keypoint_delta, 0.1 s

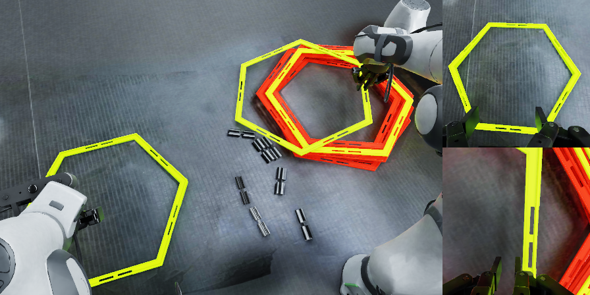R 511 886 710, 2 100 2, 99 -1 -10, 21. L -319 670 170, -17 91 38, 94 3 34, 74. Camera 1029, 0 89 46, 100 0 0

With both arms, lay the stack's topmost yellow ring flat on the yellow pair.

R513512524503506493551490486 L501500498505500502496500498
